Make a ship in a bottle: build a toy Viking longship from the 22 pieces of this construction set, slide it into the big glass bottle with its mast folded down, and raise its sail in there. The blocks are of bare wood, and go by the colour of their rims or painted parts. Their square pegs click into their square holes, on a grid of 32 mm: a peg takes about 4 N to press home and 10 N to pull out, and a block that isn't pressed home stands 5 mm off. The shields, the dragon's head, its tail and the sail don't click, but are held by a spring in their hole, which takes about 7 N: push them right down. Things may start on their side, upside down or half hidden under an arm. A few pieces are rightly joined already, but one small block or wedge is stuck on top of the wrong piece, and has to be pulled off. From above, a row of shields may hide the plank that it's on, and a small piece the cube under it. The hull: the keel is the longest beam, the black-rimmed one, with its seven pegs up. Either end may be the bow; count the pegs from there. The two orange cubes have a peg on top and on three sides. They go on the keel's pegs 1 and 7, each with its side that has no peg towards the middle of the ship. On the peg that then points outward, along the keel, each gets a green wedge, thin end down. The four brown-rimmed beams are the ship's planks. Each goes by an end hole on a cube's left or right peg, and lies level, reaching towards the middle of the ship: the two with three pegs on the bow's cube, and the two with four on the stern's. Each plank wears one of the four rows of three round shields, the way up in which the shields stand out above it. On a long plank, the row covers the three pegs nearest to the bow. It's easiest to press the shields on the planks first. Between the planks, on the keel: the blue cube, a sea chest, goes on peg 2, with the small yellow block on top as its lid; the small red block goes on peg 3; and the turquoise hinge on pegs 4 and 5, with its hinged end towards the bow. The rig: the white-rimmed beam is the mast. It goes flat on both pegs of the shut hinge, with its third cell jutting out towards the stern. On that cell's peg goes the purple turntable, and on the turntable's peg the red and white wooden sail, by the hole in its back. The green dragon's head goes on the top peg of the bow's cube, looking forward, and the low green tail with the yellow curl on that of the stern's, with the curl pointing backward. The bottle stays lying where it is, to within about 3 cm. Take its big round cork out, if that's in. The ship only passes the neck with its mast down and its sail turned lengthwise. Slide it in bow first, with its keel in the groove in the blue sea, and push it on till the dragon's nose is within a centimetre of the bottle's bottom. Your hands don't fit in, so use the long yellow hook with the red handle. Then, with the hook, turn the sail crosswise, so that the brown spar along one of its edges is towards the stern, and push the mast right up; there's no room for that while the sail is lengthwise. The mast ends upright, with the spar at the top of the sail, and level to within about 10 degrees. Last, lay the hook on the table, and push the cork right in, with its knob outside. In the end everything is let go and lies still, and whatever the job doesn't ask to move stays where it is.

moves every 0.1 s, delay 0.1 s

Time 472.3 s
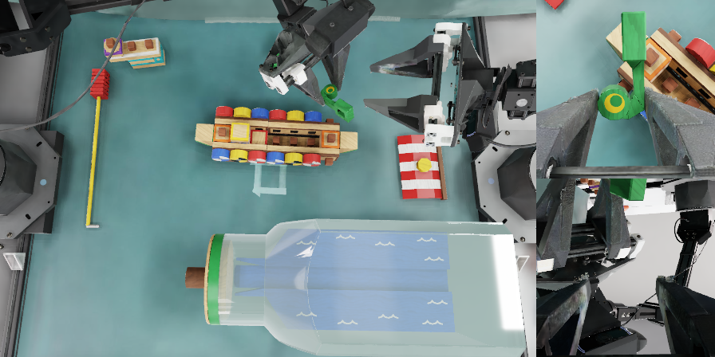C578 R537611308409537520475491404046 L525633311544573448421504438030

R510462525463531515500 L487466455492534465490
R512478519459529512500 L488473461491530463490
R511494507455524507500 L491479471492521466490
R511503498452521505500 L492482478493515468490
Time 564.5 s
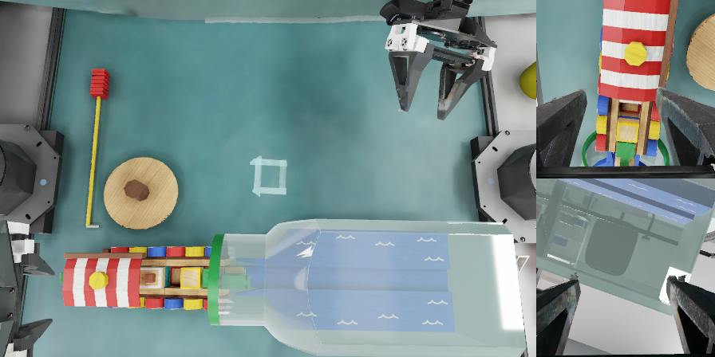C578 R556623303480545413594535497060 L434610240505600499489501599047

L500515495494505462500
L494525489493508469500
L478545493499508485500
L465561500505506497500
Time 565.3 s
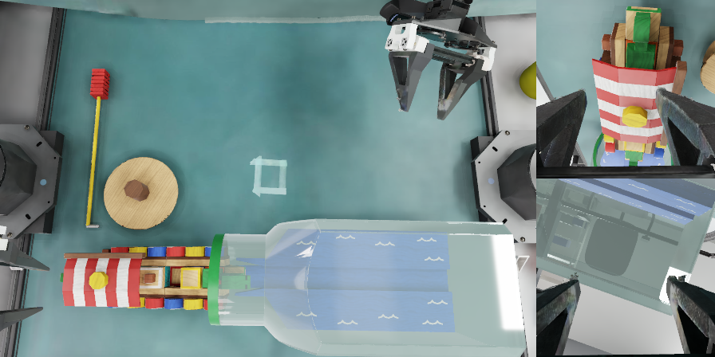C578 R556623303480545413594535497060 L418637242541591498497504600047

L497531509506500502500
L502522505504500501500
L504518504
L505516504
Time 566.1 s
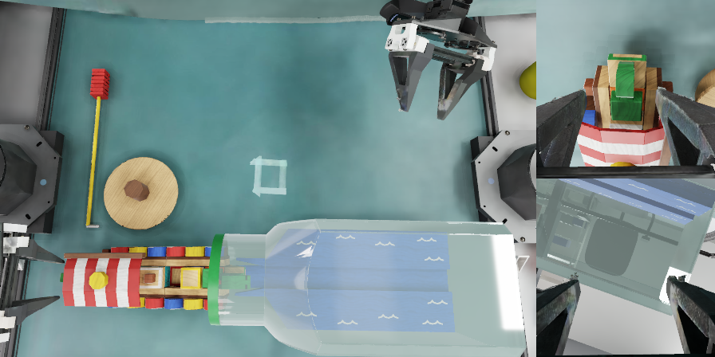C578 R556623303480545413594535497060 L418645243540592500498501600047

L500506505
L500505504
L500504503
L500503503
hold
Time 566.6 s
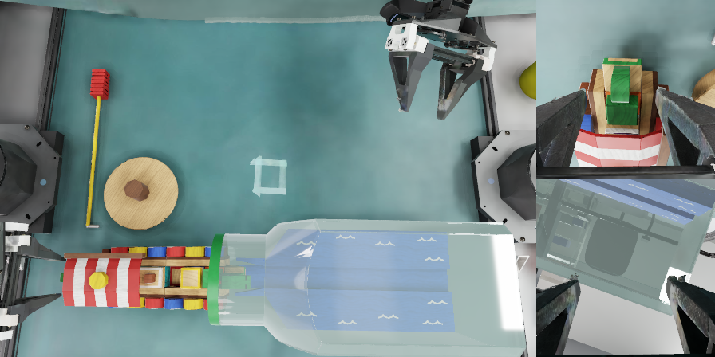C578 R556623303480545413594535497060 L418647243539592502498499600047

hold
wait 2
L507517500504499497500
L513534500507498494500
L513534499506500495500
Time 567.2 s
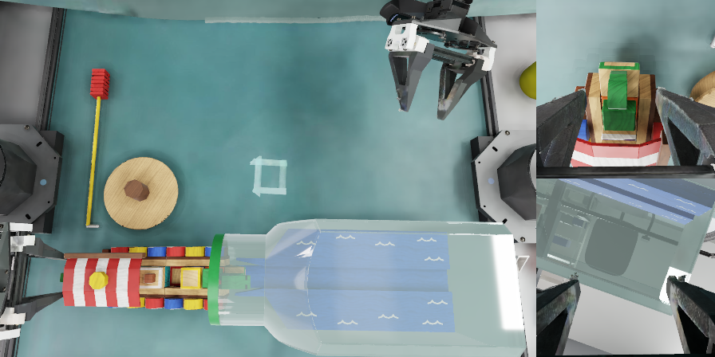C578 R556623303480545413594535497060 L420650244541591505495497600047

L510526499503502498500
L506514500
L503506501
L501502500
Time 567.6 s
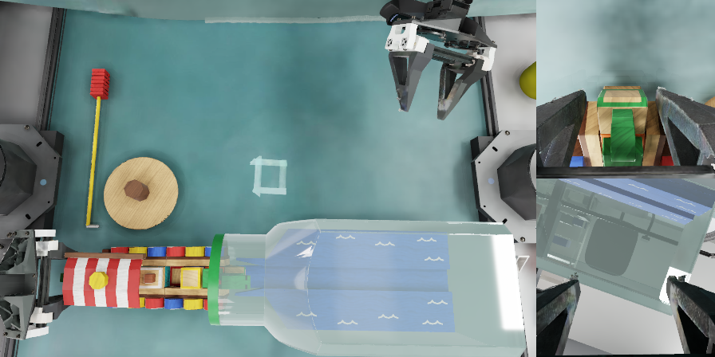C578 R556623303480545413594535497060 L423659243544589508495493600047

hold
hold
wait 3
L500499500500500500495
L500500501500500500495
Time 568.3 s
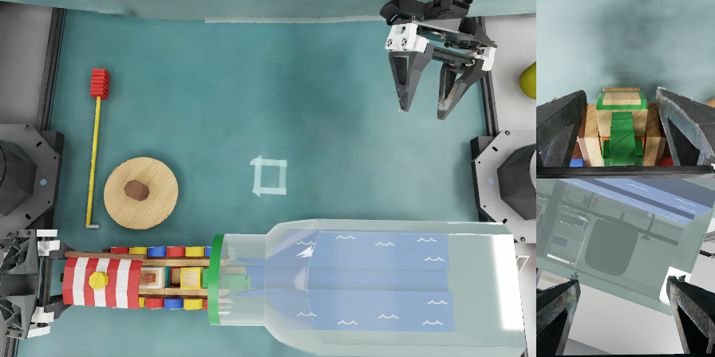C578 R556623303480545413594535497060 L423659244544589508496493600046

L500500500500500500492
L500500500500500500492
L500499500500500500492
L500499499500500500492
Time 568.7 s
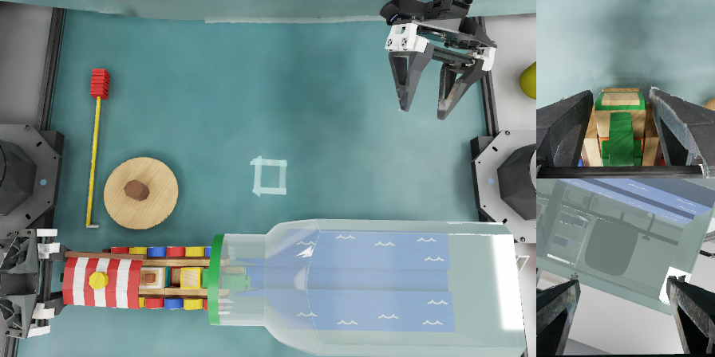C578 R556623303480545413594535497060 L423659244544589509496493600037

L500499499500500500492
L500500499500500500492
L500500499499500500492
L501499499499500500495
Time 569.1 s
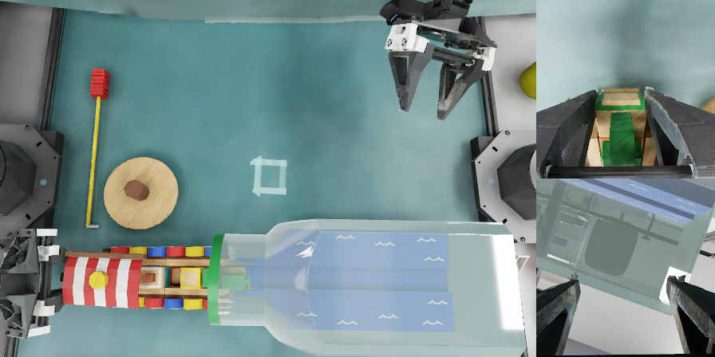C578 R556623303480545413594535497061 L423659244544589509495493600031

L500499499500500500495
L500499499500500500506
hold
hold
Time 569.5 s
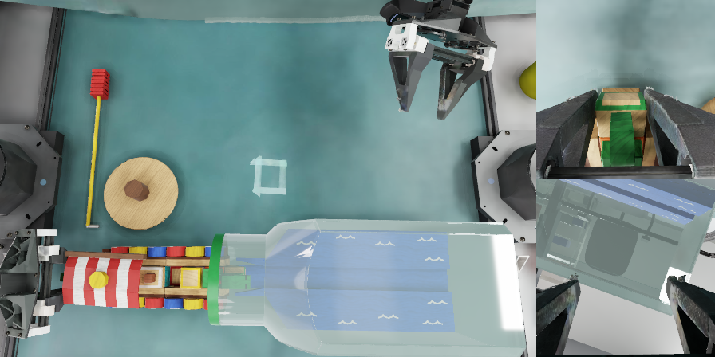C578 R556623303480545413594535497061 L423659244544589509495493600031

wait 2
L500497499498501501500
L501494499497502502500
L501491498496502502500
L501492499496502502500
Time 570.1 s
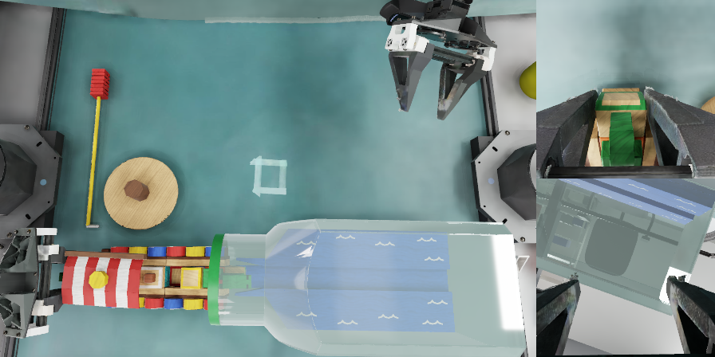C578 R556623303480545413594535497061 L423658244542590507496494600031

L501494499497502501500
L501494498497502501500
L502494498498502501500
L502493498497502502500
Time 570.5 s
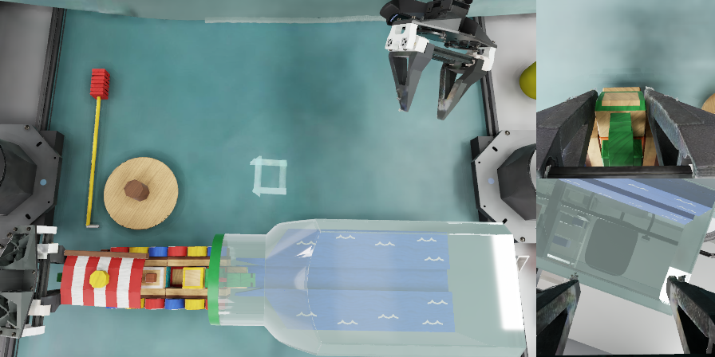C578 R556623303480545413594535497061 L423655244540592503498498600031

L503492496496502502500
L503493496497501501500
L504492496498501501500
L505491496499501501500
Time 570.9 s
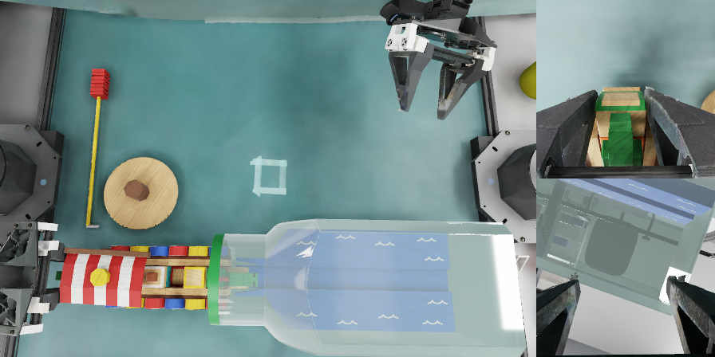C578 R556623303480545413594535497061 L424654244537593500499500600031

L507490497499500502500
L507489497
L507489497499500502500
L508490497
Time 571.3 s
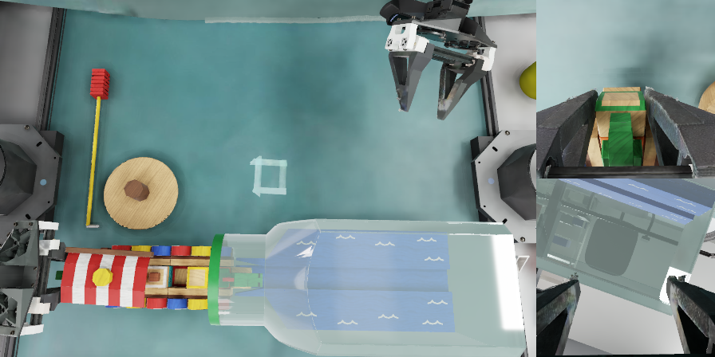C578 R556623303480545413594535497061 L424652244534594501499499600031

L510491497
L511491496499500501500
L511491496
L513490496
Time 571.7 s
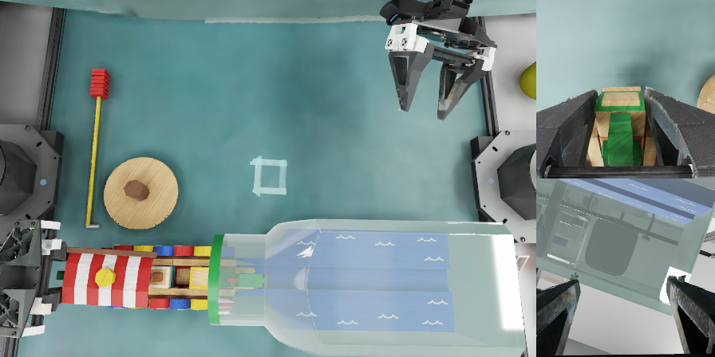C578 R556623303480545413594535497061 L426650244531595501500499600031

L513490496499499500500
L514492497
L516494497
L516496498499500500500
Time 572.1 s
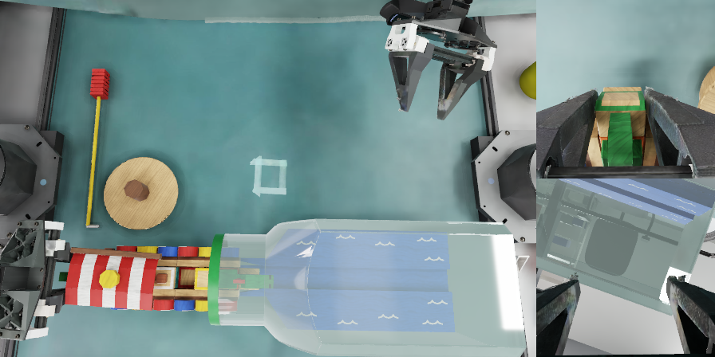C578 R556623303480545413594535497061 L428648244529596501500499600031

L514498497
L513498497
L513498497500500500500
L513498497
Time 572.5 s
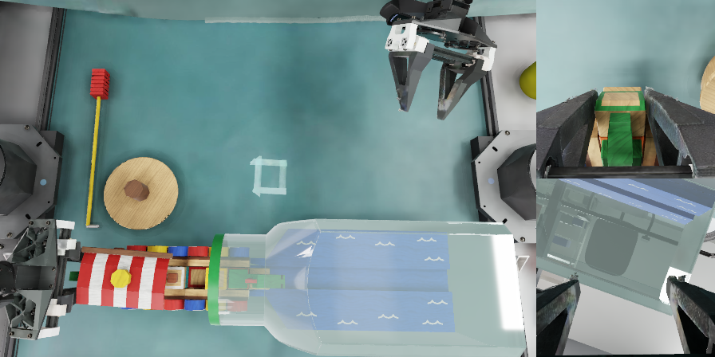C578 R556623303480545413594535497061 L431648244528596501500499600031

L513498497500500500500
L513498498501499501500
L510499498
L510499498
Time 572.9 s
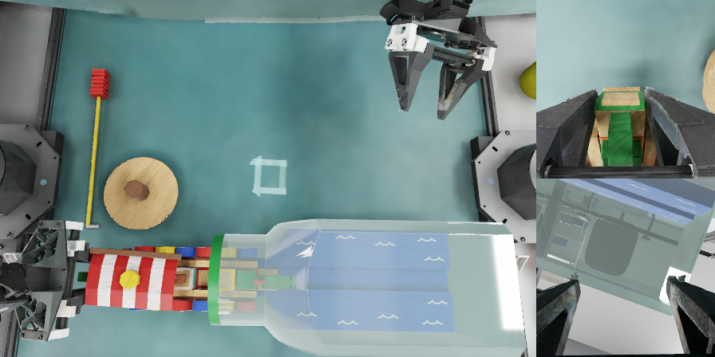C578 R556623303480545413594535497061 L435647244527596502500498600031

L511499498
L512499498
L513498497
L513498497
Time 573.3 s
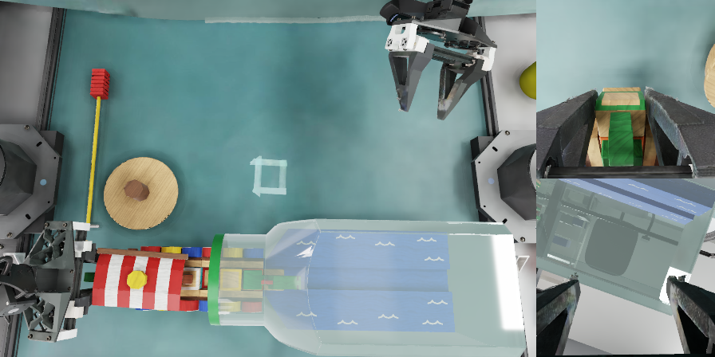C578 R556623303480545413594535497061 L437647244526596503500497600031

L513498498499501499500
L513498498
L513498497
L513498497
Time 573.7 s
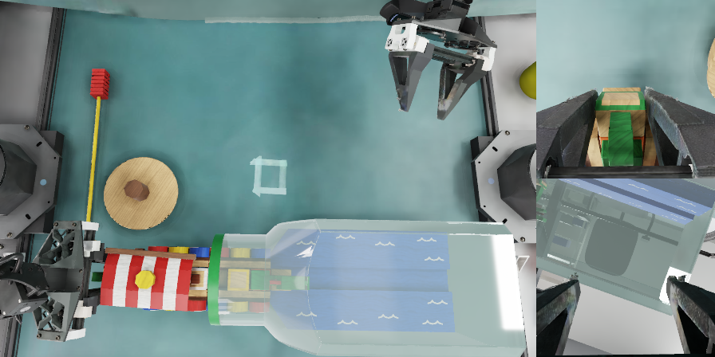C578 R556623303480545413594535497061 L440647244526596502500498600031

L513498497
L514498496
L514497496
L514497497
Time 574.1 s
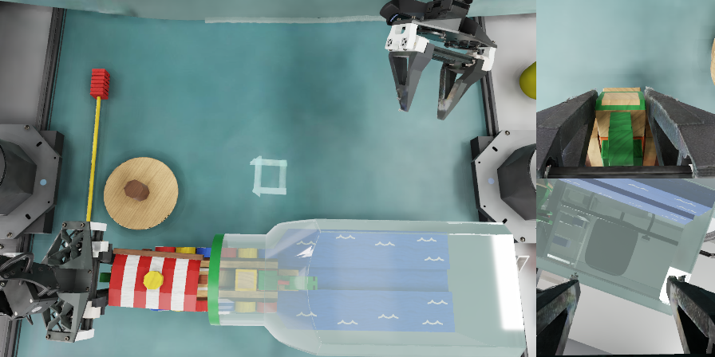C578 R556623303480545413594535497061 L443647244526597502500498600031

L513497497
L514497497
L514497497
L514497497
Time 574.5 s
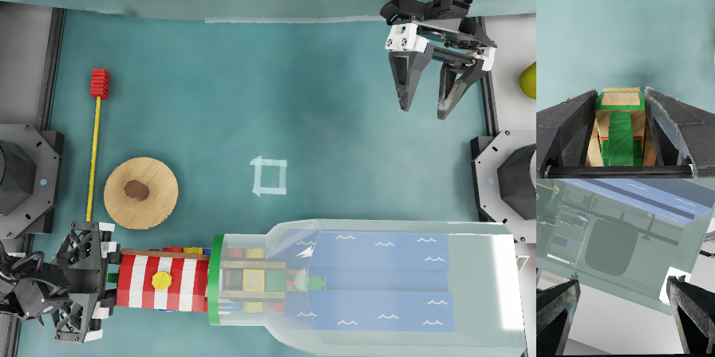C578 R556623303480545413594535497061 L445647244526597502500498600031

L514497497
L514497497
L514497497
L514497497
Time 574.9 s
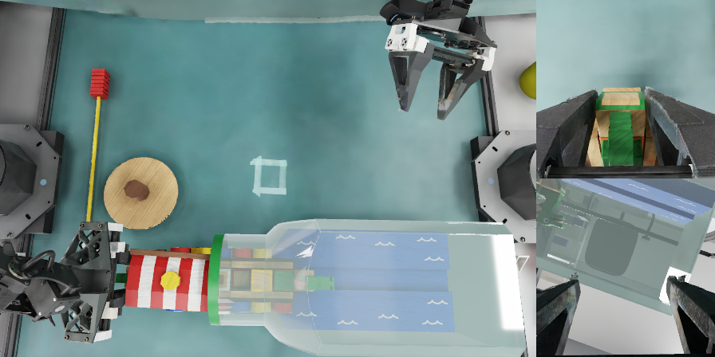C578 R556623303480545413594535497061 L448647243526597502500498600031

L515497497
L514498497
L515497497
L514497497
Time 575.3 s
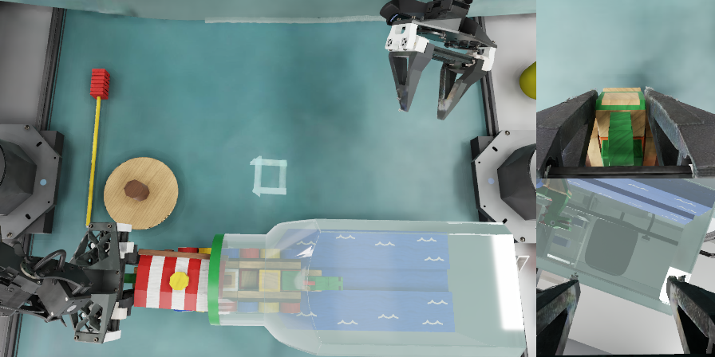C578 R556623303480545413594535497061 L451647243526597502500498600031

L514497497
L514497497
L513497497
L513496497
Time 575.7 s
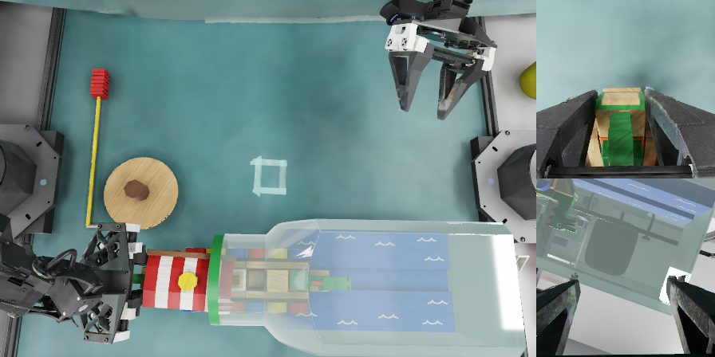C578 R556623303480545413594535497061 L455647243526597502500498600031

L513497498
L515497498
L515496498
L515497498
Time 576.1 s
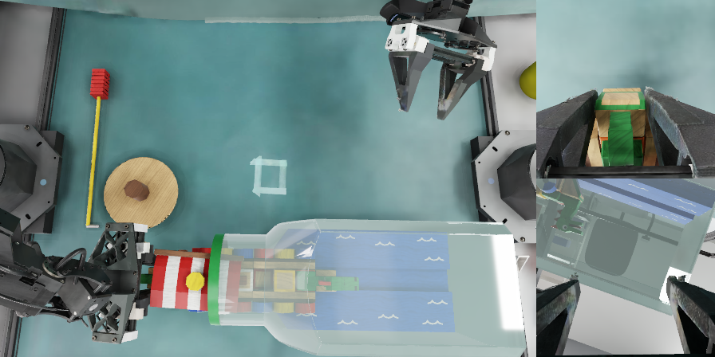C578 R556623303480545413594535497061 L457647243526597502500498600031

L514497498
L514497498
L514496498
L515496499
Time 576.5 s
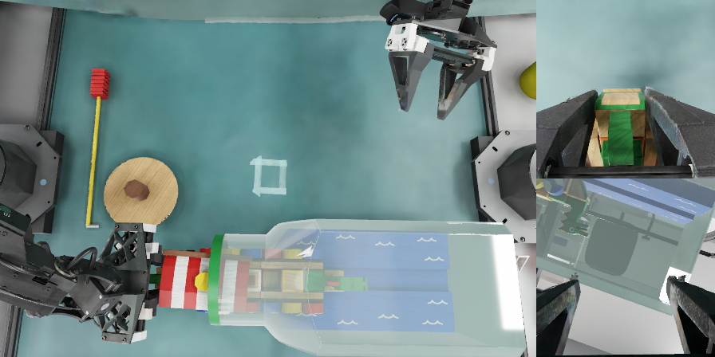C578 R556623303480545413594535497061 L460647243526597502500498600031

L514497499
L515496499
L511496499500500499500
L512496499
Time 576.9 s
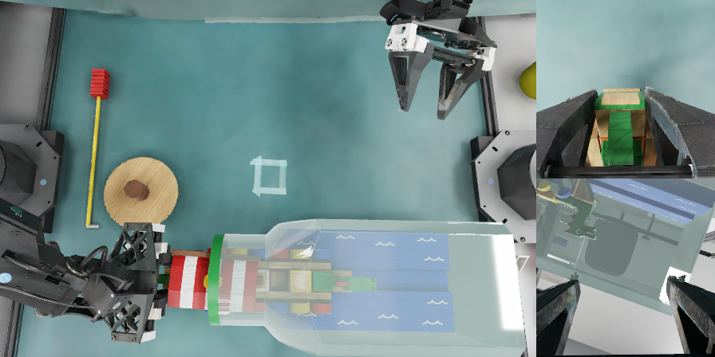C578 R556623303480545413594535497061 L463647243526597502500498600031

L513496498
L514497499
L514496499
L514496498
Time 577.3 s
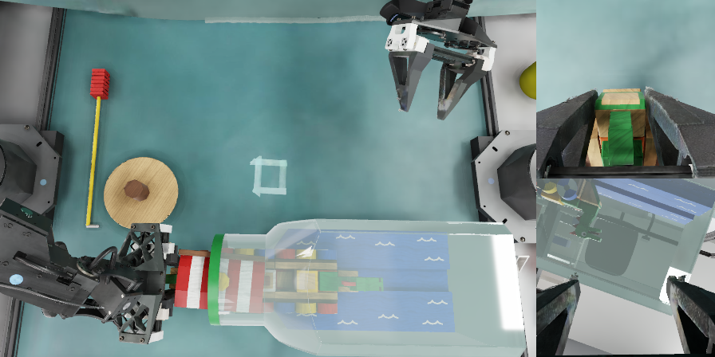C578 R556623303480545413594535497061 L465647243525597502500498600031

L515496498
L514496499
L510497500499499498500
L506499501
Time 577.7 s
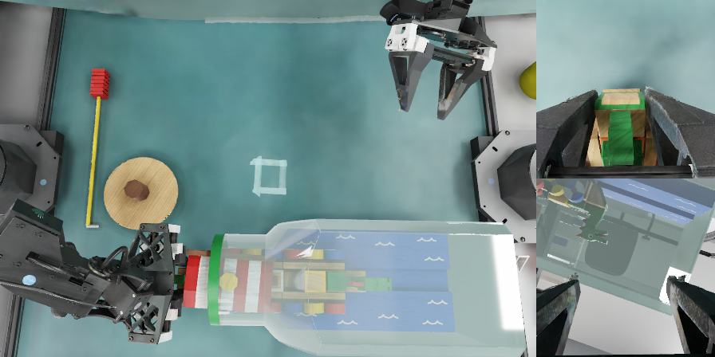C578 R556623303480545413594535497061 L468647243525597502500498600031

L505499501
L505499501
L504499501
L504499501
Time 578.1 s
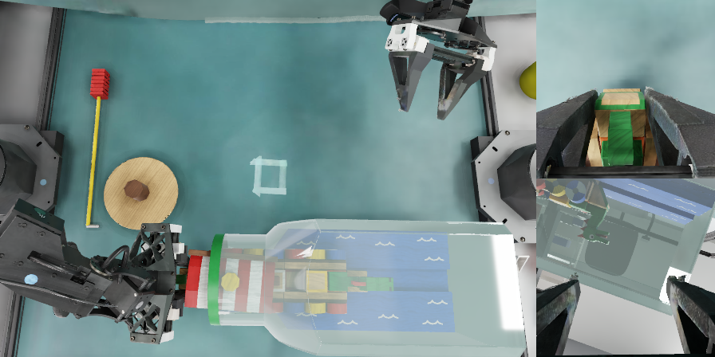C578 R556623303480545413594535497061 L468647243526597502500498600031

L504499501
L503499501
L503499501
L503499501
L502499501
hold
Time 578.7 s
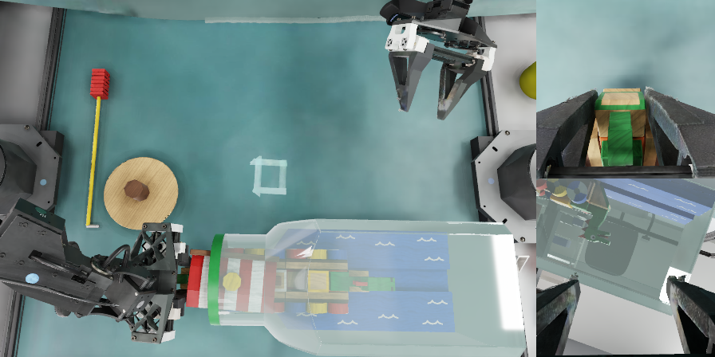C578 R556623303480545413594535497061 L469647243526596502500498600031

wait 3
L500499500500500500516
L500499500500500500516
L500499499500500500510
L499499497
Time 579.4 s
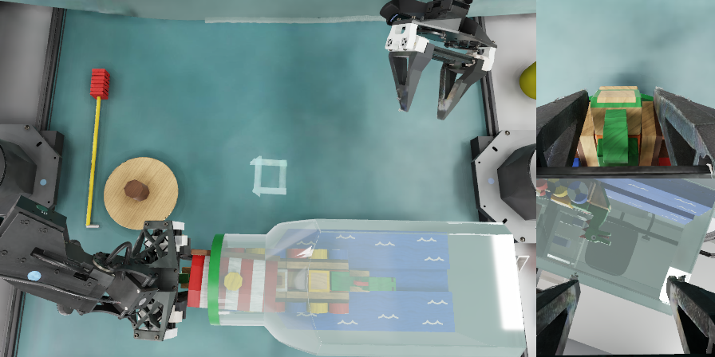C578 R556623303480545413594535497061 L470647244527596502499498600045

L498500498
L498500498
L499500498
L492490498
L486480499500499501500
L474470509499490501500
L464467518497482502500
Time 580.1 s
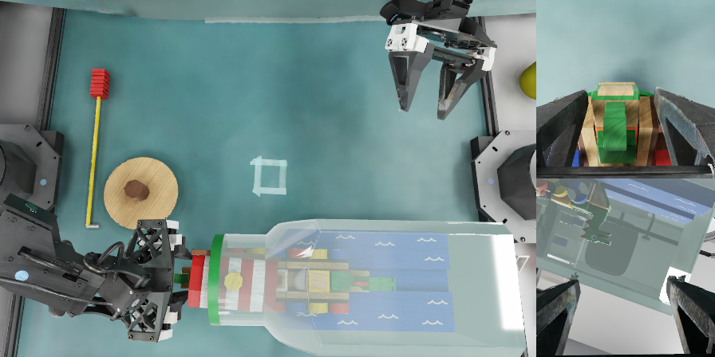C578 R556623303480545413594535497061 L467642245526596503494499600045

L456477540496469504500
L453488555496460506500
L462497566497460506500
L470502568498465506500
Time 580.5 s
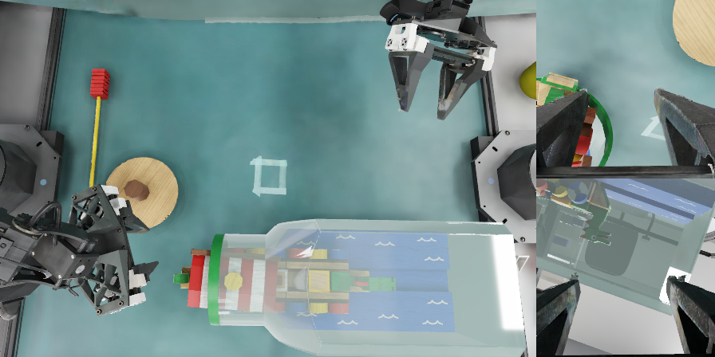C578 R556623303480545413594535497061 L454634257521598507459503591045

L475507563498471506500
L477508558498474506500
L477509552497477505500
L476509548497478504500
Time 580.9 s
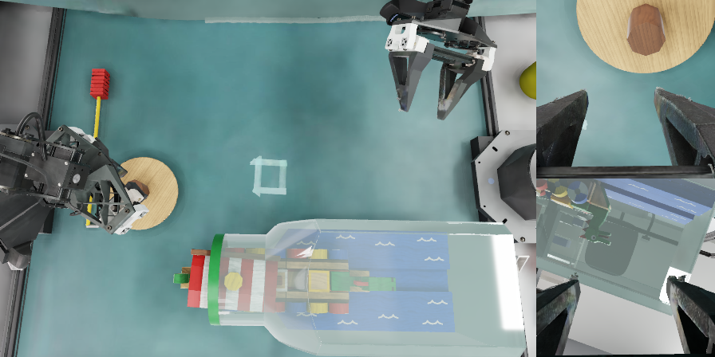C578 R556623303480545413594535497061 L448635279514599510429503570045

L476511546498480504500
L475511543498480505500
L475512542497481505500
L476512541497482504500
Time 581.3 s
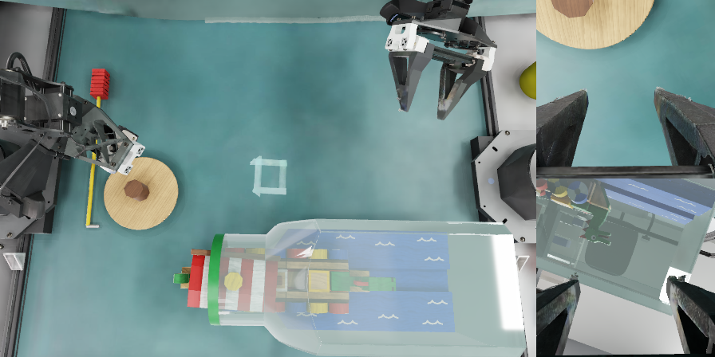C578 R556623303480545413594535497061 L441636297508599511412502547045

L476513540497483504500
L477513540497483504500
L476515539497484505500
L475515540497484505500
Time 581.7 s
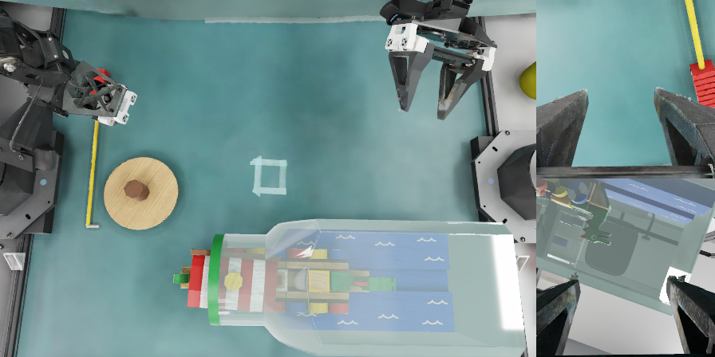C578 R556623303480545413594535497061 L435638310504599510404501529045

L473515539497485504500
L472514540497485503500
L474512535497486503500
L475511529497488502500
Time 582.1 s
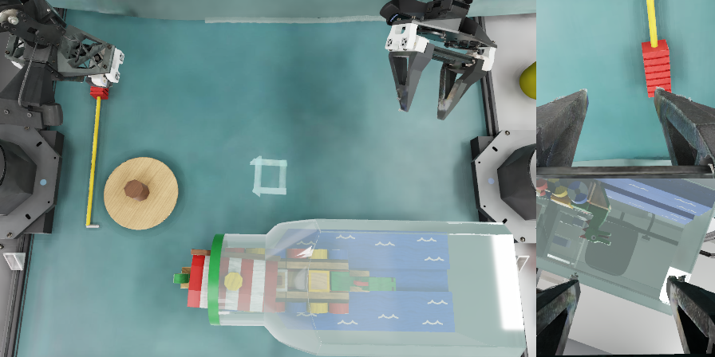C578 R556623303480545413594535497061 L426642325498600508401497511045

L482516520497492502500
L486522514498495501500
L493521506498497501500
L494520500498498500500
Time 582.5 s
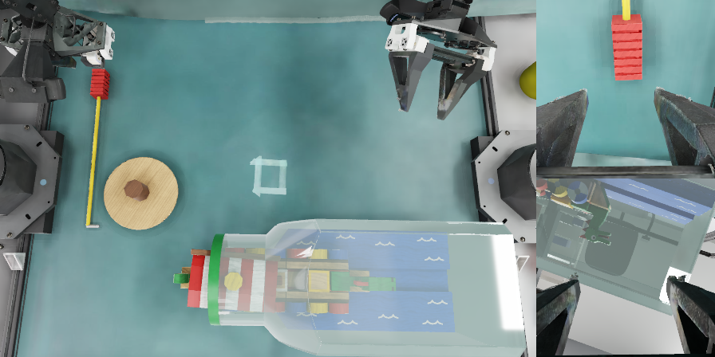C578 R556623303480545413594535497061 L421647333497600507400497501045

L495519494497499501500
L495518494497499501500
L495513494497499501500
L494509494497499501500
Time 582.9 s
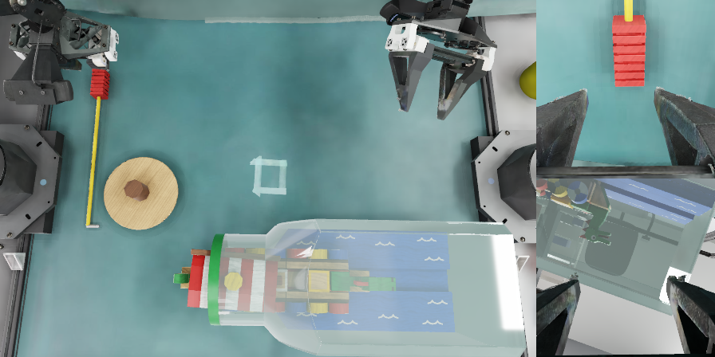C578 R556623303480545413594535497061 L422651334498600507400498499045

L494507494497499502500
L494507494497500502500
L495507494
L495506494
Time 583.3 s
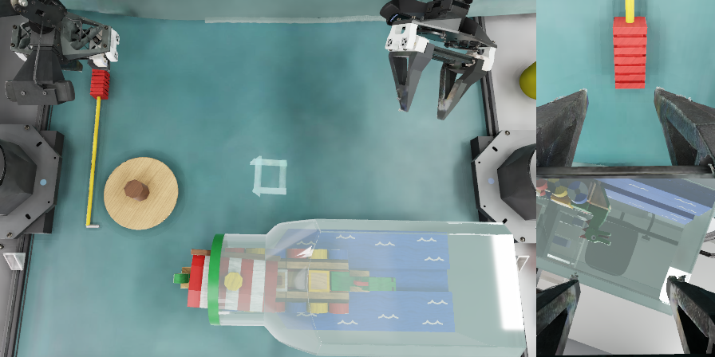C578 R556623303480545413594535497061 L421651333498600506400498499045

L496505496
L497504497
L498502498
hold
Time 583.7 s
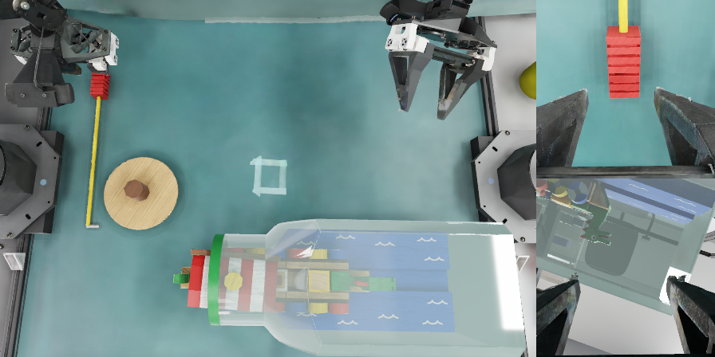C578 R556623303480545413594535497061 L420653332497600505400497498045

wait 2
L498515501
L497529502500499499500
L499531503
L500526502
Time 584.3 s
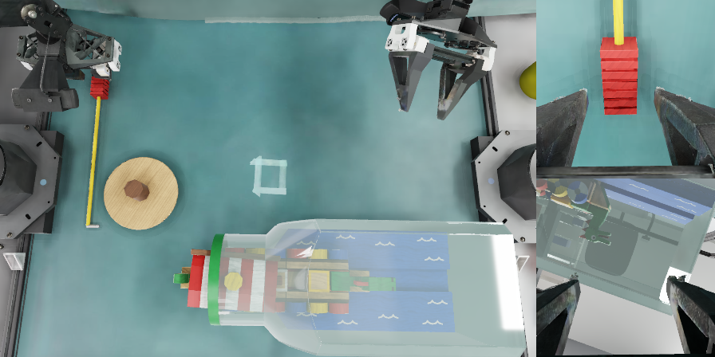C578 R556623303480545413594535497061 L420660333497600504400497498045

L501515501
L500507500
L499503500
hold
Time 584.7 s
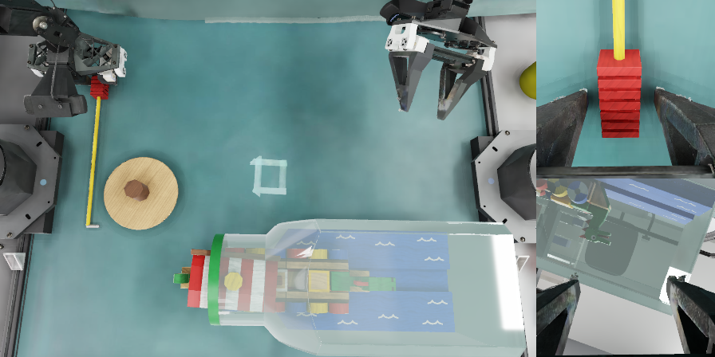C578 R556623303480545413594535497061 L420664333498600504400498498045

hold
hold
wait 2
L500500500501500500460
L501499500501501500460
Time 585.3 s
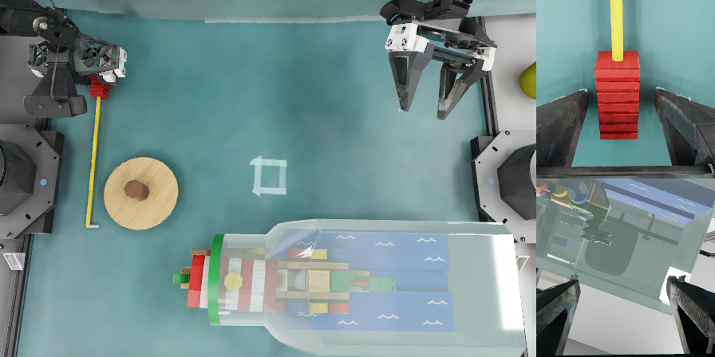C578 R556623303480545413594535497061 L420664333498600504400498498038

L501499500500500500469
L501499500500500500478
L501499500500500500478
L501499500500500500478
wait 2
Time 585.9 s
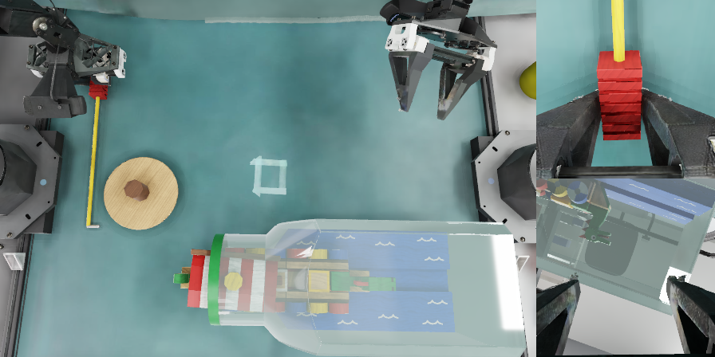C578 R556623303480545413594535497061 L419664333497600504400497498023

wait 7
L501489501
L501477501
L508462496499498500490
L515453490498497500490
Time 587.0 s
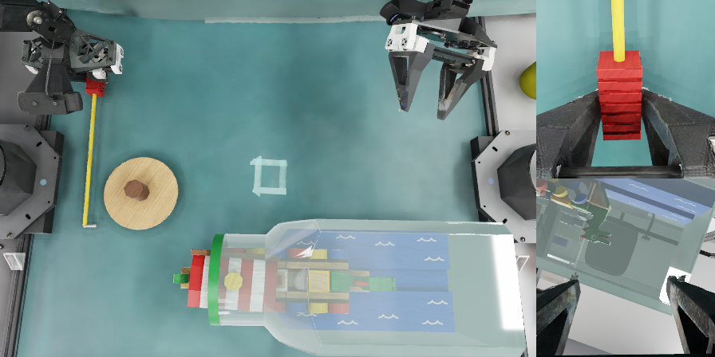C578 R556623303480545413594535497061 L420659333497600504400497497023

L524455475497494499490
L530461464496492499490
L529474456496491499490
L526483454497491499490
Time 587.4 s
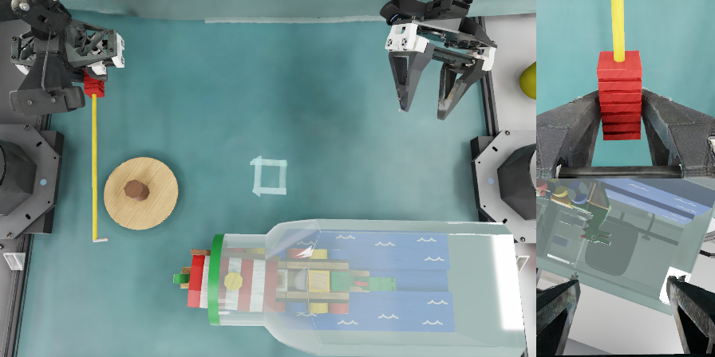C578 R556623303480545413594535497061 L427645323497600500401497488023

L521490454498490499490
L517494454498490499490
L511498453498491500490
L507500453498491500490
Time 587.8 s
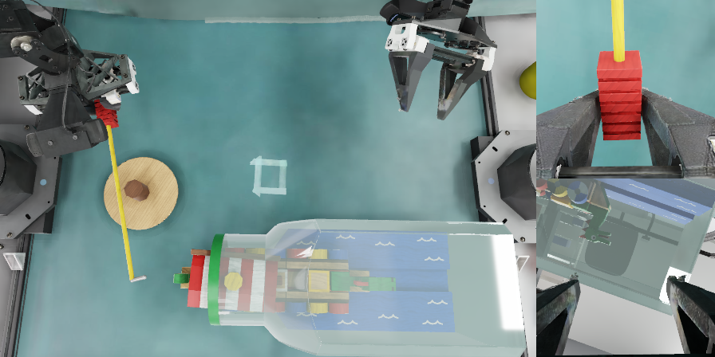C578 R556623303480545413594535497061 L435640307499600498403499474023

L503502453498491501490
L500503453498491501490
L496504455498491501490
L494504456499491500490
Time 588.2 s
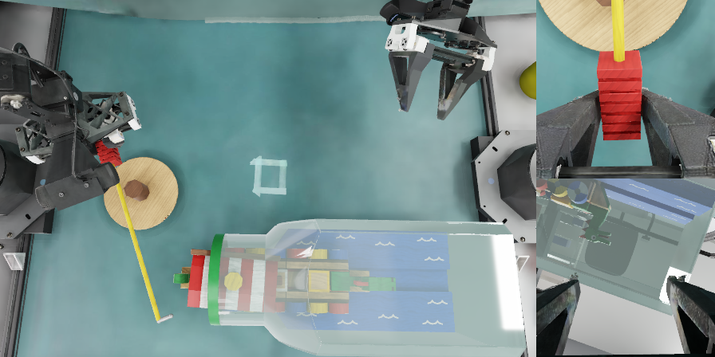C578 R556623303480545413594535497061 L437640288499600496408498460023

L491505458499490500490
L490504460499490500490
L488505463499490500490
L486506465499490500490
